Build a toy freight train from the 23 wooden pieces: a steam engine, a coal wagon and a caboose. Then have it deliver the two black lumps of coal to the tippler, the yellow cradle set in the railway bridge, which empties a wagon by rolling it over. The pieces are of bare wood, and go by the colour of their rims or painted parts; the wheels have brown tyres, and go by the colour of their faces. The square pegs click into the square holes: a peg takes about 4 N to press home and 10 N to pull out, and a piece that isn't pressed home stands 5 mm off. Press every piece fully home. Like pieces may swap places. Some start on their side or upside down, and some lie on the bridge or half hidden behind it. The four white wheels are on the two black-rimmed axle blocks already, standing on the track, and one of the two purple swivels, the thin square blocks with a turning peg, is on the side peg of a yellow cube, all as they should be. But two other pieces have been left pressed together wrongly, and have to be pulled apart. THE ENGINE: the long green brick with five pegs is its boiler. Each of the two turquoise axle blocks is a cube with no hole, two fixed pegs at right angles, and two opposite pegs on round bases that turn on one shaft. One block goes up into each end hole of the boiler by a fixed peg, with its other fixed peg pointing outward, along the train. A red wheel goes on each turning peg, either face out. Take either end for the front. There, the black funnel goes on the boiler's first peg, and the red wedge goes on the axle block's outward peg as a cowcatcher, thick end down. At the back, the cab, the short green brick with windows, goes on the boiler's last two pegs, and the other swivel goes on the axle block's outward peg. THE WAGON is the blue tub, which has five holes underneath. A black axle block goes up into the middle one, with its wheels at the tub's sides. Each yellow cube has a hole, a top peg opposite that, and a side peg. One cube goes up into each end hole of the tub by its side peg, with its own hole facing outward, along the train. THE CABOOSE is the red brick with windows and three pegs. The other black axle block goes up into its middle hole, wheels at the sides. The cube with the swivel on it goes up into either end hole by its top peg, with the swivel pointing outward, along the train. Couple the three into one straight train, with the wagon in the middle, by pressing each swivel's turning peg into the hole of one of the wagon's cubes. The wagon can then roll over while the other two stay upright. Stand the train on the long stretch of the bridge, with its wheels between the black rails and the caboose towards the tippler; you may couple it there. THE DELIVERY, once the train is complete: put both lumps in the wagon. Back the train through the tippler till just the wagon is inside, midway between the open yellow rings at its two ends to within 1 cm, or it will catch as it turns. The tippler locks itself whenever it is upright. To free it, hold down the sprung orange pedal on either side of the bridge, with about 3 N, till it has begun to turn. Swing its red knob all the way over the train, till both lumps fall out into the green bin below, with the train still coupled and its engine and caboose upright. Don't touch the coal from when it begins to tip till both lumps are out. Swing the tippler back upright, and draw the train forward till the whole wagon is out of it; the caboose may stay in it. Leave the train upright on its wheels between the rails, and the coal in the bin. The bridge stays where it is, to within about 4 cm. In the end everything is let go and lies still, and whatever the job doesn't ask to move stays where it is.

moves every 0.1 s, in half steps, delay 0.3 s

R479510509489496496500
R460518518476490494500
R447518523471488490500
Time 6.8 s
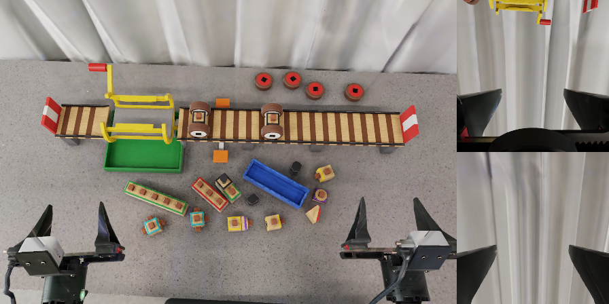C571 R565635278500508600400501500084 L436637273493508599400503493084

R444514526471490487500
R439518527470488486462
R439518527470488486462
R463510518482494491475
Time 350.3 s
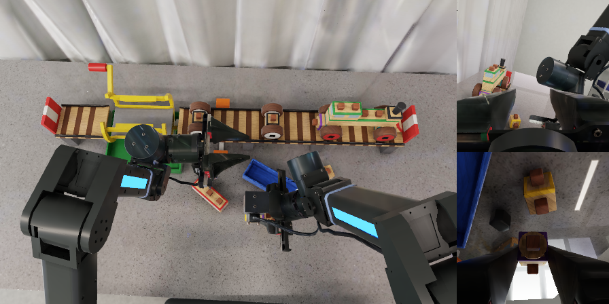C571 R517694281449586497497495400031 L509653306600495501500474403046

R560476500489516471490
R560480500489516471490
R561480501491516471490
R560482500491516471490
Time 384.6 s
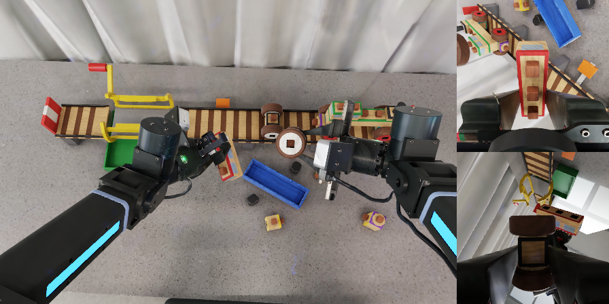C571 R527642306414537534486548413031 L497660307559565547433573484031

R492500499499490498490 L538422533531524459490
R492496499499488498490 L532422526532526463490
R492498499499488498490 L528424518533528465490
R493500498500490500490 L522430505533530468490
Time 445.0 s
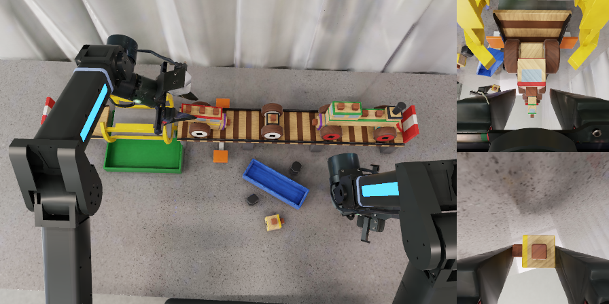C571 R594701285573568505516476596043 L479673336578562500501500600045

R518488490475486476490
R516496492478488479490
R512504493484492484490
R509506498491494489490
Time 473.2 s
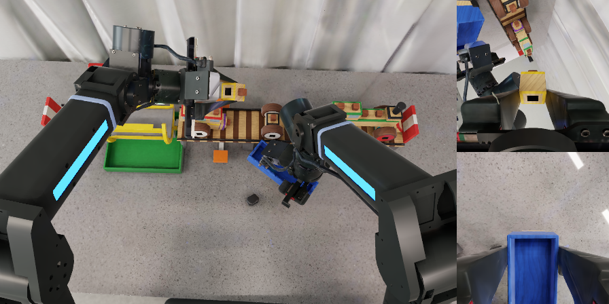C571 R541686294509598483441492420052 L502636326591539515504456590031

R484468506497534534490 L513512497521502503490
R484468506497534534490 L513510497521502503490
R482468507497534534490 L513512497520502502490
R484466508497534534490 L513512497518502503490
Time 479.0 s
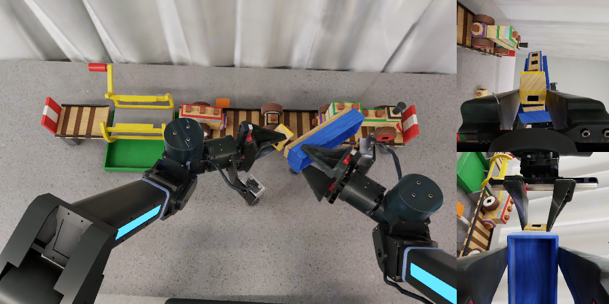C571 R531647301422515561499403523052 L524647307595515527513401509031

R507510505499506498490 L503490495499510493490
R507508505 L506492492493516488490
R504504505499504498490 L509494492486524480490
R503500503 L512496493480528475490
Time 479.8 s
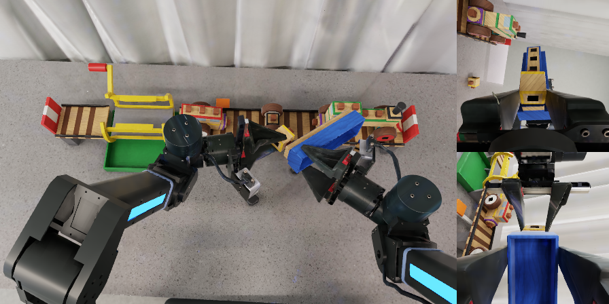C571 R532648301423517562499403524052 L525648307598508516505402518031

R496494501 L522490451492524499490
R496494501506498498490 L525490443497528500490
R495494504506498498490 L529488432502530499490
R495494504507500496490 L532488426503532500490
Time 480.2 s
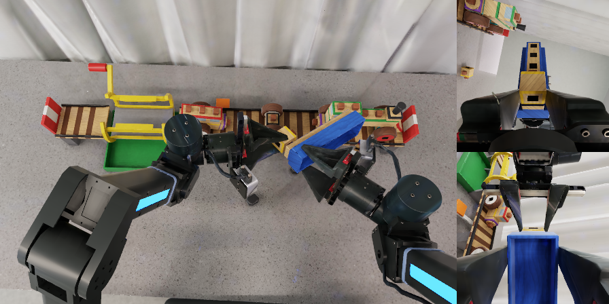C571 R532648301423517562499403525052 L526649307599504512501403525031

R497494505507500496490 L533488423503534500490
R498494507507500496490 L534488419507540496490
R498494507507502496490 L537490412511546491490
R496494508509502495490 L538490408515552487490
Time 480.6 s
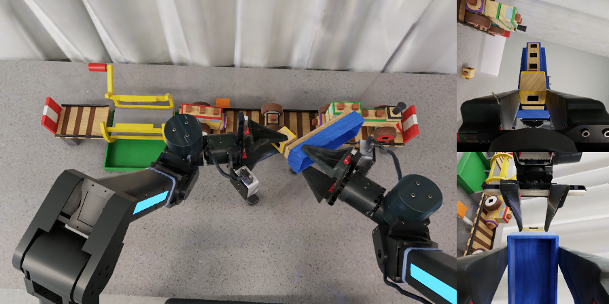C571 R532648301423517561500403526052 L526648307599506513503403525031

R496494508507502496490 L535488408514552488490
R495492507 L533488408507554489490
R495490507 L531488406502556490490
R494490505 L530488405499552496490
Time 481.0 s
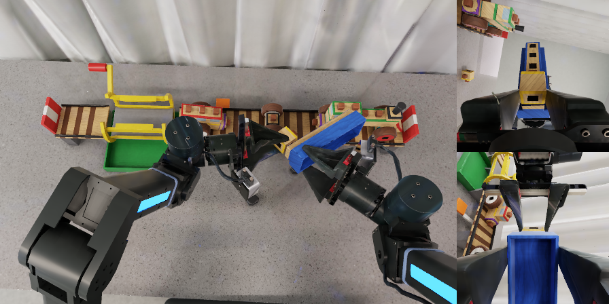C571 R532648301424517562498403524052 L526649307599503513501402521031

R493492504 L529486403500546503490
R494492505 L529486406503544503490
R496492508 L529490413503542500490
R496494508 L531490415503544497490
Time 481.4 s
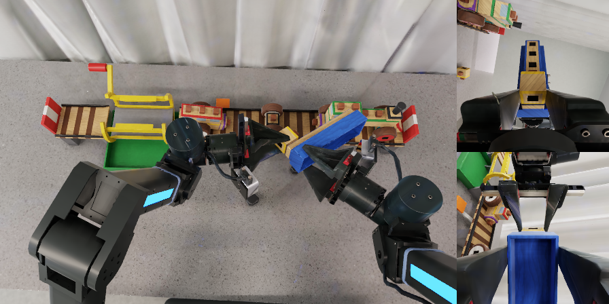C571 R532648301424517562498403524052 L527649306600501510499403523031

R496494508 L531490415505544496490
R496494508 L531490415505544496490
R496494508 L531490415506544498490
R496494508 L531490415506544498490
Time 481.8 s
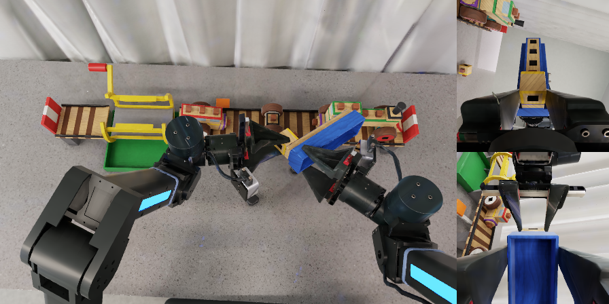C571 R532648301423516562499403524052 L527648306599503510500403524031

R496494508 L531490415505544496490
R498494510 L531490415505544496490
R498494510 L531490415505544496490
R497494505 L521492438500532500490
R498496504502500499490 L514496457497522503490
R500496503 L514498460495520504490
L510498474494514502490
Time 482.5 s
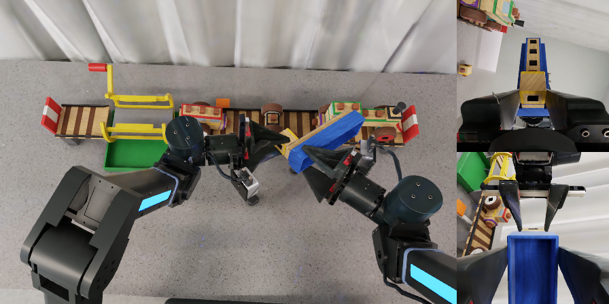C571 R532648300423516562499403524052 L527648306599503510500403524031

R500496500506500498490 L506498485494508502490
R500496500506500498490 L504500492494504502490
R500496500507500496490 L502500499493500504490
R500496500507498496490 L499500506493496504490
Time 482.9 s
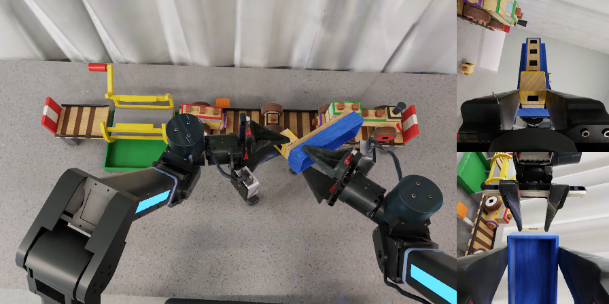C571 R532648300423517561500404527052 L527648306599505510502404526031

R500496500509498495490 L499502506494496502490
R499496498509498495490 L498502510503496497490
R499496498509498495490 L493500514509496492490
R497496497507498496490 L491500518517496489490
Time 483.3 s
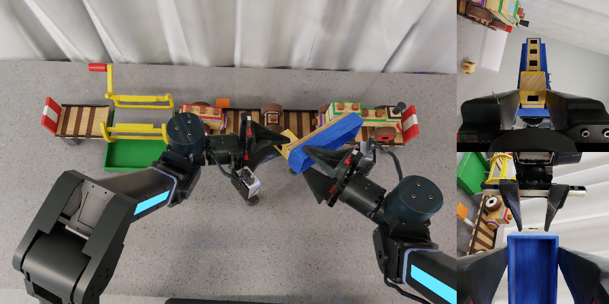C571 R532648300423517562501404528052 L527648305599507510504404528031

R497496497 L491500520517496489490
R496496495 L490500519504494499490
R496494495497496505490 L488500517492490506490
R496496495497496505490 L488502517492490506490
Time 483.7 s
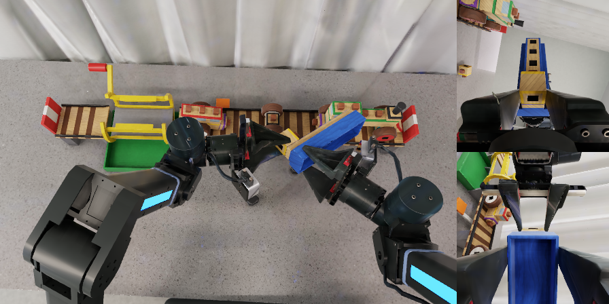C571 R532648301424517563498403523052 L527649306600501510499403522031

R498500494 L488506517495492504490
R498500494 L490506516497492503490
R496500495 L490506516498492501490
R497498497 L490504519498490501490
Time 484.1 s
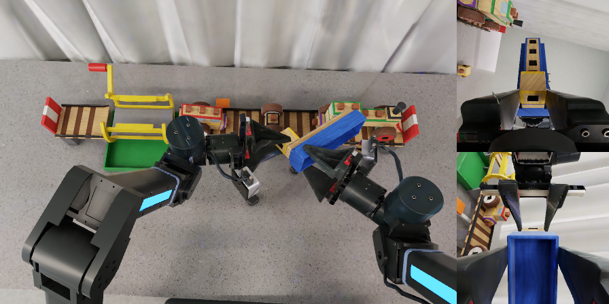C571 R532647301424516563499403523052 L527648306600502510500403523031

R497498497 L490504519498490501490
R497500497 L490504519498490501490
L491504518498490501490
L491504518498492501490
L491504518498492501490
R499500498 L497502505500496500490
R498500501 L502498496500502500490
L502498496502502499516
L502498499502502499516
L503498497502502499514
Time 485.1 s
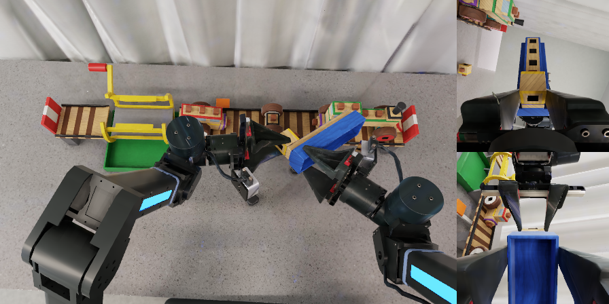C571 R532648300423516562499403524052 L527648306600503509500403524031

R506502508500506497490 L510498481500510500500
R506502508500508497490 L517496473502514499500
R505502506499506498490 L517496473502514499500
R503500503 L512494477502512499500
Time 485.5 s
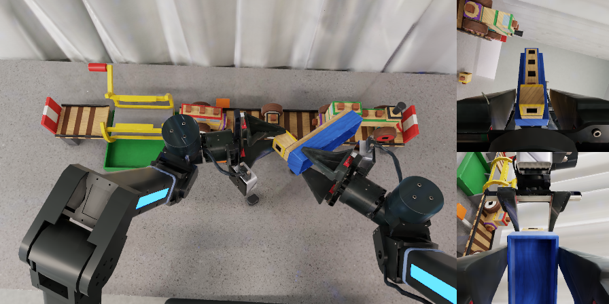C571 R531647299421515560499403524052 L525649309599503515499403524045

L505496488502508499500
L503498495
L481498495
L461500496498500501500
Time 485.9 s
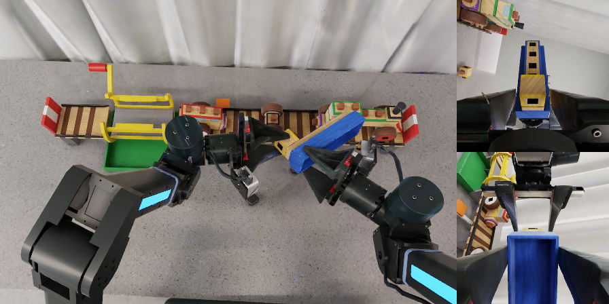C571 R532648300423516562499403524052 L526648306599503511500403524045

L454496504493496501500
L461490512490492500500
R521488485 L485488523483488501522
R543474467 L503486532477484501522
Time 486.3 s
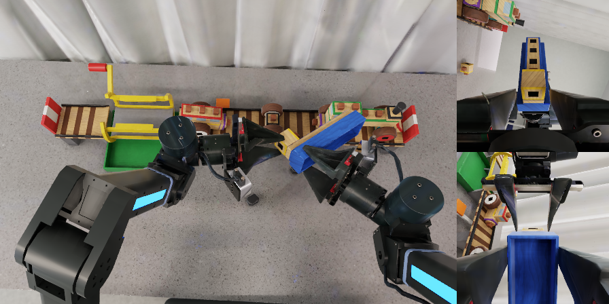C571 R532648300423516562499403524052 L522648306599502510500403524045

R537478467502498499490 L509488529480484501512
R529484466501498494490 L517482536476480499500
R532484463501500492490 L524476545472476497500
R524488475504502483490 L529470554466470497500
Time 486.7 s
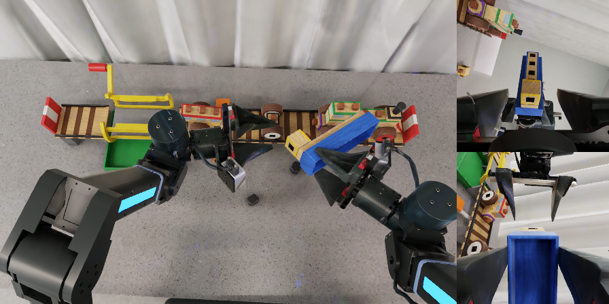C571 R537644298424516564499403523052 L520645310599504516498406533066

R508502488506504476490 L528470552465468495500
R498508504508508470490 L524470548465468495500
R496510514513510466490 L523470546466468494500
R495510519513512463490 L520468543466468494500
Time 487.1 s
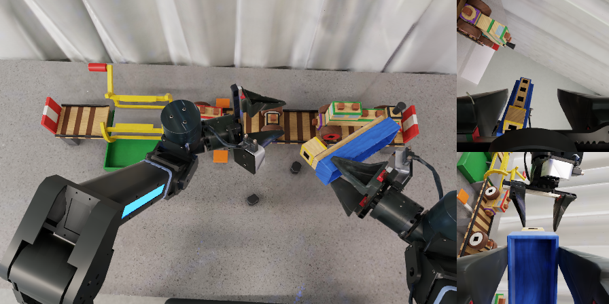C571 R542640293427519565492402520052 L525641318595507530491412547066

R495510519513512463490 L518466540468466493500
R495508519515512464490 L515464537468466490500
R497508518515512464490 L514462535470466489500
R498506520515512464490 L510462531471466487500
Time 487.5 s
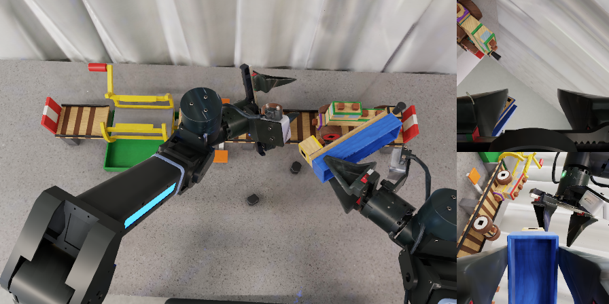C571 R541642295436529571473405515052 L530635325588511546478424561066

R498504520515512464490 L507460528471466487500
R498504520516512466490 L504456523473464486500
R499502521516512466490 L501454520474464485500
R498502523516514466490 L497452515477464485500
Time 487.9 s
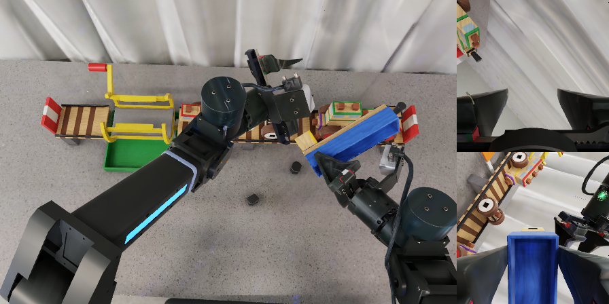C571 R540644298447536577453412509052 L533629331578516560461437567066

R498500523516514466490 L495452512479464484500
R499498524516514466490 L491452508480462483500
R499498524516514466490 L490448503482462481500
R499498521517514465490 L486446499483462480500
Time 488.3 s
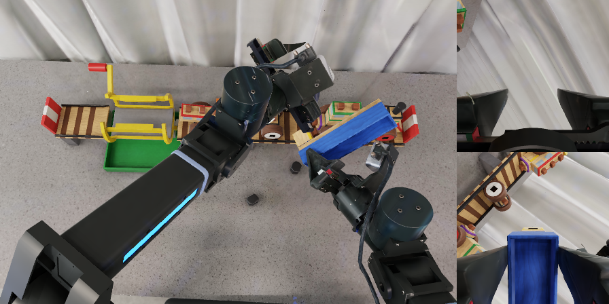C571 R538646300460540583436424506052 L534621333565521573442451566066

R499498521517512465490 L482444497485462479500
R499496524517514465490 L478442492488460479500
R499496524517514465490 L474440488488460479500
R498498523517514465490 L472440482491460479500
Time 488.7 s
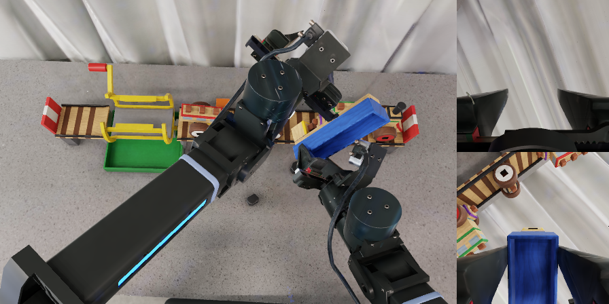C571 R537647304475540588421439505052 L534612333550524583424466555066

R499498521517514465490 L469440479492460478500
R494500524517514468490 L470456473492462481500
R489500527517514470490 L474468469489464483500
R475510536513510479490 L489508462484470493500
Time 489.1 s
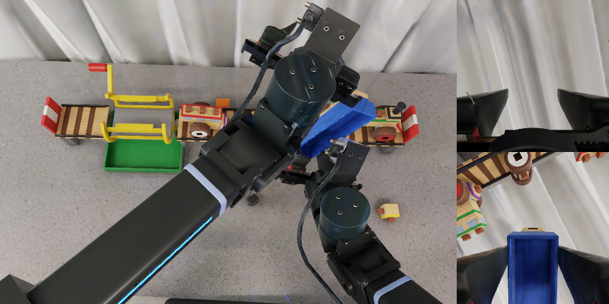C571 R536647307487537592410456505052 L531603331534525591411477540066

R466516544510508487490 L503540456477476501500
R476512530505506493490 L506546469481484505500
R478514526503504497490 L504548471484488508500
R475518529 L503546469485486510500
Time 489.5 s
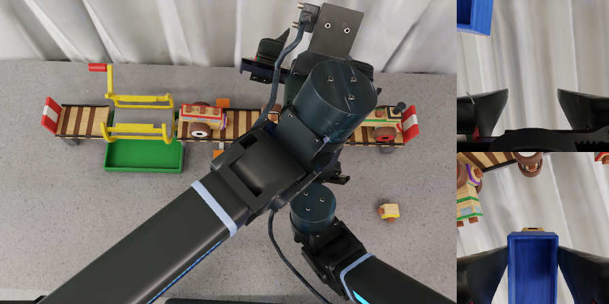C571 R531650313500530595404475508052 L529598324516530594403489520066

R467526530 L506550464483486511500
R481516518 L504538473488490510500
R496506508 L497528481492490509500
R504500502 L494520484495490509500
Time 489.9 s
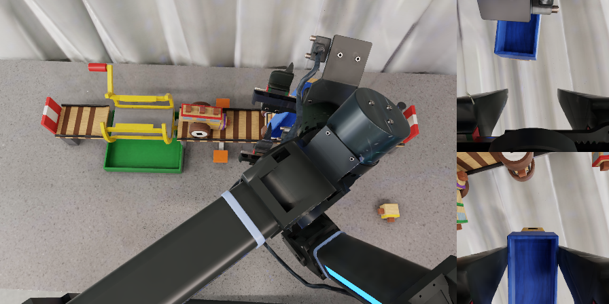C571 R525653318501528596403477508052 L531608317507542590402486515066

R504502502 L497522481495492509500
R504504502 L497520484496492508500
R503504500 L497514490498492507500
L493510498499494506500
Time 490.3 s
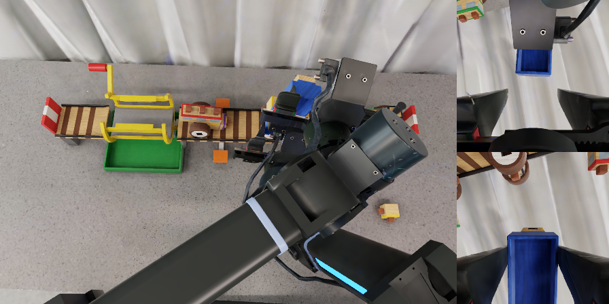C571 R523654320501528596403477508052 L532614313501548588403481512066

L493510504501496504500
L494510508501496504500
L495512509501494504500
L493512511501494504500
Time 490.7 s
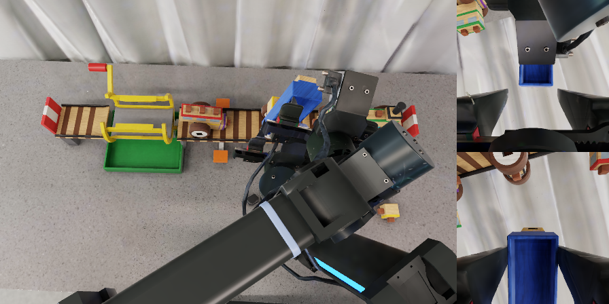C571 R524654320502528596403477509052 L532618310497552586403477510066

L492504509
L492496506
L494494505
L494494505
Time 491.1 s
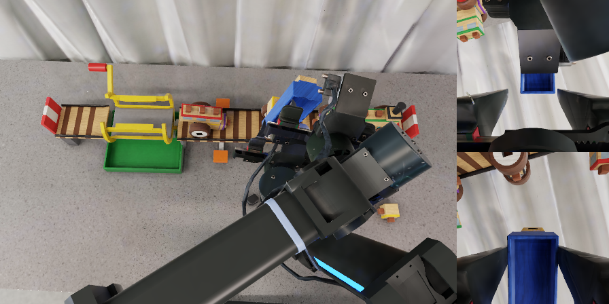C571 R524655320502528596403477509052 L532621311495553585404475510066

L494494505
L494494505
L495494504
L497498503
hold
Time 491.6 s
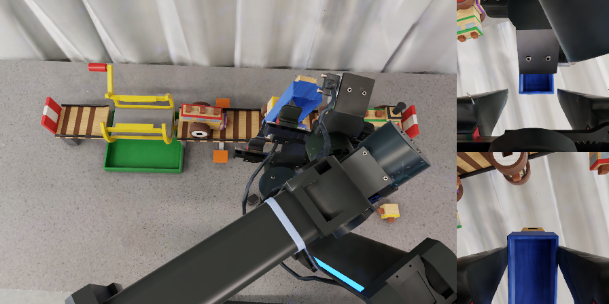C571 R524655320502528596403477509052 L532621311494552585404475509066

hold
hold
L499506514
L496512524
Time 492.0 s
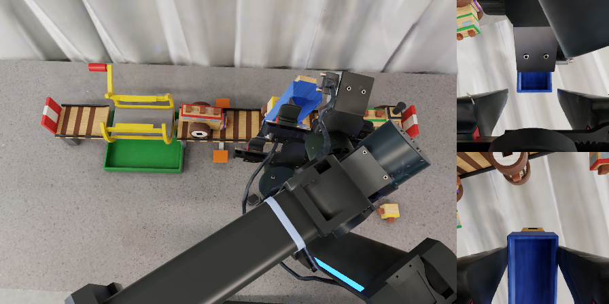C571 R524655320502528596403477509052 L531620311493551585404475508066

L498512520
L502510514
L506512511497506500500
L506516513497504500500
L503514513
